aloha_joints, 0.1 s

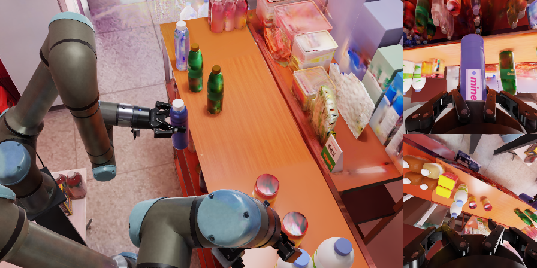R joints 45 -126 110 -96 -70 -40, 381 -365 805, 49 2 -87, 0 100 2, 88. L joints 64 -51 142 -258 -100 3, 520 152 531, 79 -57 -23, 58 81 0, 60. Camera 79 -512 1539, 37 47 -80, 79 -62 0
[1.122, -0.896, 2.485, -4.505, -1.748, 0.052, 0.68, 0.788, -2.198, 1.927, -1.678, -1.215, -0.703, 1.00]

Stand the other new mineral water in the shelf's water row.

[1.235, -0.879, 2.556, -4.586, -1.852, 0.078, 0.23, 0.788, -2.198, 1.927, -1.678, -1.215, -0.703, 1.00]
